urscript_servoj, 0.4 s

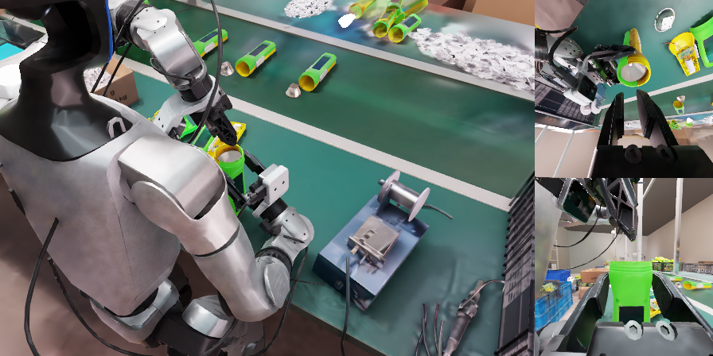R joints -6 -26 28 22 59 -43 82, 195 -56 144, 18 89 42, 98 -20 -1, 51. L joints -104 29 -70 -22 9 -20 -84, 194 -62 202, 26 -24 -94, 55 84 -6, 14. Camera -180 -361 629, 57 35 -74, 52 -85 0
servoj([-0.1087, -0.4456, 0.4867, 0.3756, 1.0343, -0.7508, 1.4234]) # right
rq_move(96) # right
servoj([-1.8190, 0.5112, -1.2166, -0.3769, 0.1533, -0.3445, -1.4742]) # left
rq_move(211) # left

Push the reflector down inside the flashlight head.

rq_move(221) # right
servoj([-1.8996, 0.4181, -1.3007, -0.1902, -0.0270, -0.2897, -1.5387]) # left
rq_move(214) # left
